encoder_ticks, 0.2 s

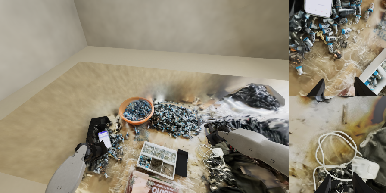R joints -37 -59 69 83 -75 -50 -15, 564 -408 160, 24 -5 -97, 30 -95 12, 27. L joints -12 32 -4 -109 101 40 -59, 473 308 217, 41 -13 -90, 48 -81 34, 36. Torso joints -103. Base. Head 0 42. Camera 156 59 951, 74 0 -67, 0 -100 0
1622,1378,2830,2990,1197,1481,1878,27,1911,2409,1999,809,3197,2498,1378,36,-103,0,0,2048,2048,2527

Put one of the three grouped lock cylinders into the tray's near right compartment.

1622,1377,2830,2990,1197,1481,1878,26,1911,2409,1999,809,3197,2498,1378,36,-103,9,-3,2051,2048,2527
